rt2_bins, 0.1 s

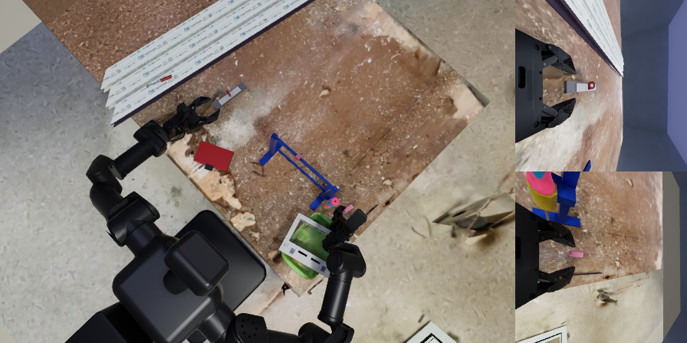R 586 -269 73, 62 1 -78, -1 -100 -1, 51. L 518 490 32, 94 -7 -34, -7 -100 0, 64. Camera 247 -63 1492, 13 13 -98, 72 -69 0

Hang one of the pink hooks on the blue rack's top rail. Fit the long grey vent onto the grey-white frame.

0 128 126 129 128 127 128 120 128 128 128 128 128 128 80
